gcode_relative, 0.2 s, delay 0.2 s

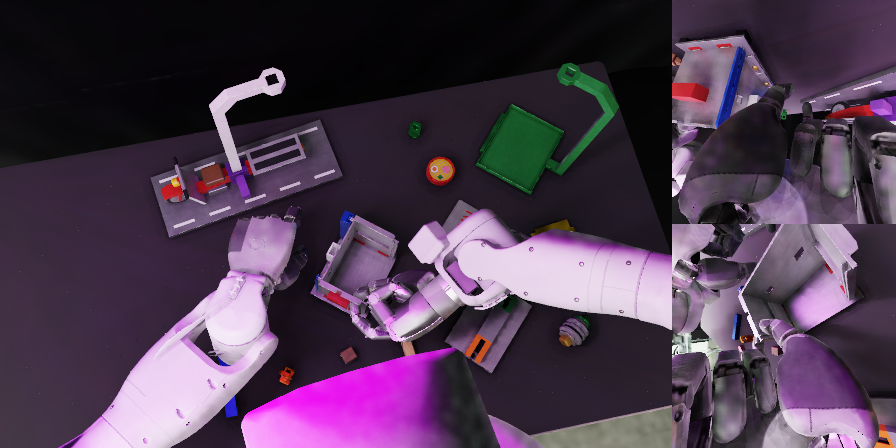R 345 -32 88, 48 76 -44, 82 -57 -10, 1, tips -42 -90 193, -41 -95 192, -28 -77 98, -6 -78 91, 12 -85 82. L 469 31 51, 28 -31 -91, 96 1 29, 29, tips -47 78 196, -47 116 196, -26 79 99, -6 81 93, 13 87 83. Camera 172 34 1059, 29 -6 -96, -21 -98 0

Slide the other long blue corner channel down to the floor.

T1 G91 G1 X-0.3 Y0.5 Z0.9 A0.0 B0.0 C0.0 S0.0
T2 G91 G1 X-2.2 Y4.9 Z3.9 A-2.0 B1.9 C0.4 S29.1
